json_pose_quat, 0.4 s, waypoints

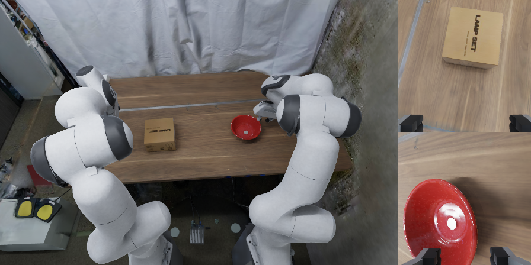R 557 -336 99, -6 46 -88, 10 -88 -47, 44. L 541 377 237, 1 -15 -99, -98 -18 1, 78. Camera -179 36 1125, 55 -2 -83, -7 -100 -2
{"right": {"position": [0.557, -0.336, 0.099], "rotation": [0.241, -0.969, -0.055, 0.019], "gripper": 0.044}, "left": {"position": [0.541, 0.377, 0.237], "rotation": [0.053, 0.765, -0.640, 0.052], "gripper": 0.078}}

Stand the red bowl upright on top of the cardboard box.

{"right": {"position": [0.566, -0.339, 0.091], "rotation": [0.249, -0.967, -0.048, 0.013], "gripper": 0.047}}
